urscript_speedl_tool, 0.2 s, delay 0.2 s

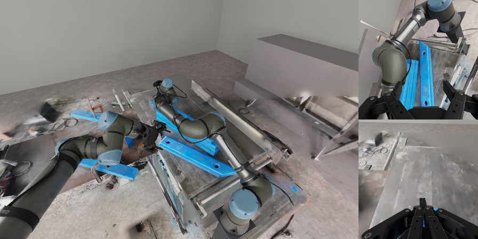R -190 829 1229, -35 77 53, 83 0 56, 0. L -67 620 549, 67 69 26, -40 64 -65, 88. Camera 993, 0 66 75, 100 0 0

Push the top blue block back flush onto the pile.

speedl(in_tool([0.010, 0.000, 0.007, 0.01, 0.03, 0.01]), a=5) # right
rq_move(255) # right
speedl(in_tool([0.000, 0.000, 0.000, 0.00, 0.00, 0.00]), a=5) # left
rq_move(1) # left
